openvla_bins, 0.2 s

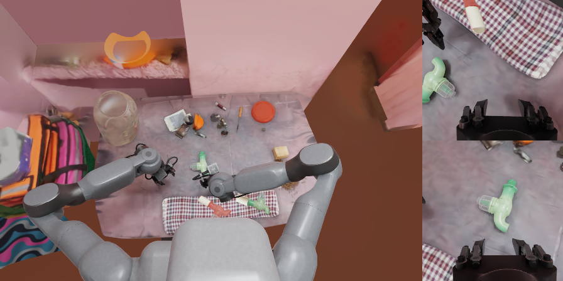R -15 179 1294, -19 5 98, 90 -39 20, 51. L -199 184 1282, 16 39 91, -75 65 -15, 57. Camera 1355, 1 -36 -93

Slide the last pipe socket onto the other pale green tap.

126 114 134 129 128 147 147 112 120 130 147 112 142 165
